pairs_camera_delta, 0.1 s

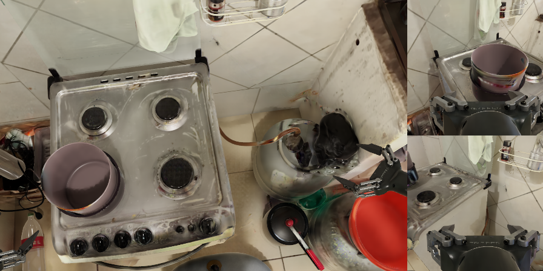R 343 59 858, -62 -31 72, 65 -71 26, 102. L -423 198 810, 32 -53 79, 92 36 -14, 102. Camera 1030, 0 -34 -94

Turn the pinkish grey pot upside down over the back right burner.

R: position x=-69 y=+0 z=+3 rotation rx=+0.0 ry=-4.4 rz=-8.0 | L: position x=-1 y=-3 z=+5 rotation rx=+0.6 ry=+1.6 rz=+3.2
